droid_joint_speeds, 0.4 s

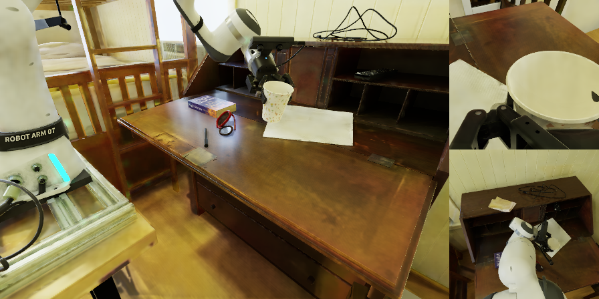R joints 5 41 -19 -94 -41 103 -48, 535 -297 104, -47 -71 -52, -84 54 3, 79. Camera -37 -623 299, 63 61 -49, 68 -73 -3

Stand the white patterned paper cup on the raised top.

[0.17, -0.18, -0.08, -0.41, -0.55, 0.24, 0.15, 0.09]
